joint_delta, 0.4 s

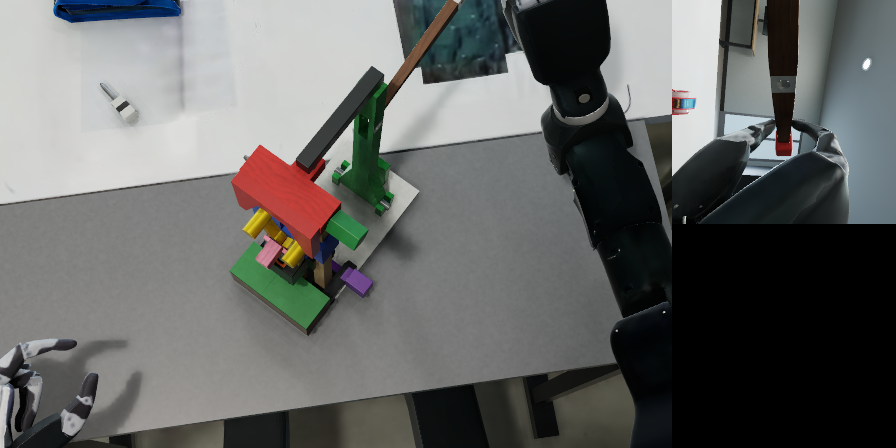R joints -52 -20 22 54 -68 -5 -70, 645 -175 264, 95 30 10, -15 13 98, 16, tips 19 95 171, 20 132 188, 2 93 123, -16 98 125, -34 101 121. L joints 16 34 5 -23 -3 -13 1, 318 250 156, 47 -88 -8, 76 36 53, 30, tips 11 91 169, 14 141 181, 20 94 118, 37 92 111, 53 94 119. Camera 182 26 1018, 27 -3 -96, -11 -99 0

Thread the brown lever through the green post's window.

R506500500491500503503484t500500500i500500500r500500500 L500500500500500500500504t500500500i500499500
